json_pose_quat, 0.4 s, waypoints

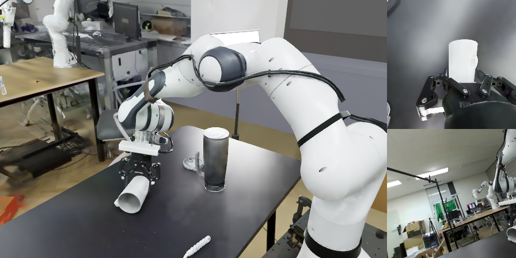R 658 57 50, -16 37 -91, 82 56 9, 88. Camera -163 629 757, 62 -66 -43, -73 -69 0
{"arm": {"position": [0.658, 0.057, 0.050], "rotation": [0.158, -0.449, -0.869, -0.133], "gripper": 0.088}}

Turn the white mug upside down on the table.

{"arm": {"position": [0.658, 0.059, 0.039], "rotation": [0.154, -0.458, -0.867, -0.125]}}
